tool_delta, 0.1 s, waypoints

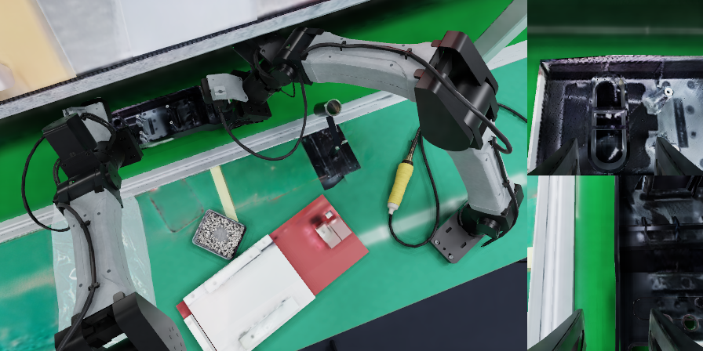R -74 711 311, -60 77 -23, -30 5 95, 41. L -298 710 264, -10 75 65, 95 -12 29, 48. Camera 760, 0 97 25, 100 0 0

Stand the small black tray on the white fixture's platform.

R517422468497503498501 L472524413502506500501
